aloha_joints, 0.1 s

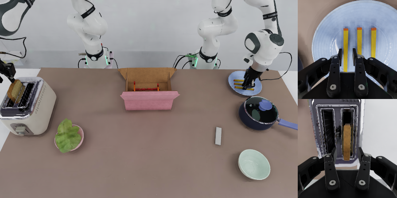R joints -19 -1 -9 -105 -2 105 -28, 501 -655 261, 1 -3 -100, 4 -100 3, 48. L joints 7 -21 16 -161 9 140 118, 325 562 24, 1 -1 -100, -99 17 -1, 26. Camera 1052 -32 900, -58 1 -81, 0 100 2
[0.118, -0.374, 0.287, -2.816, 0.152, 2.444, 2.063, 0.30, -0.325, -0.016, -0.150, -1.825, -0.029, 1.826, -0.484, 0.55]

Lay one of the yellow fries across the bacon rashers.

[0.116, -0.340, 0.286, -2.796, 0.153, 2.450, 2.054, 0.27, -0.325, -0.016, -0.150, -1.825, -0.029, 1.826, -0.484, 0.55]
